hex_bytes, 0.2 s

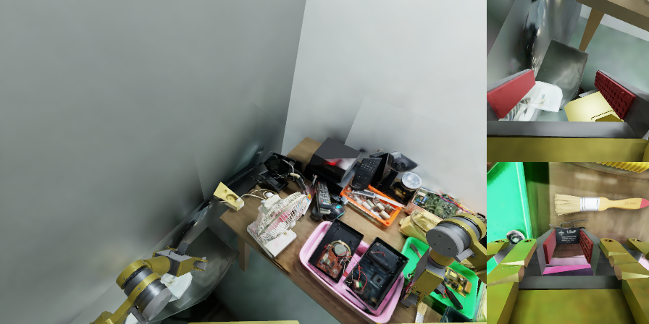R 522 832 193, 3 98 -18, -63 -12 -77, 36. L -182 829 319, 16 88 45, 95 -1 -33, 83. Base. Camera 857, 0 73 68, 100 0 0

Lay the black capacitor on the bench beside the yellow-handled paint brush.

80480B8197FC805801B55800800800800800800000800800800
